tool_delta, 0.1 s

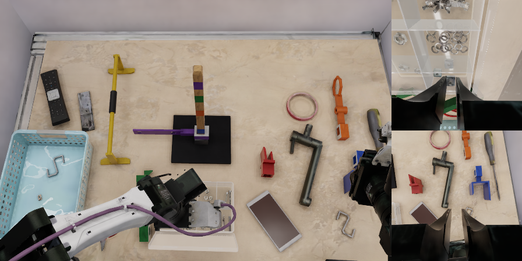R 325 724 212, 11 66 74, 99 0 -15, 17. L -85 944 166, 17 98 0, -4 0 -100, 13. Camera 983, -2 92 40, 100 2 0

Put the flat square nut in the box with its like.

R500500500500500500499 L501496507500499500487
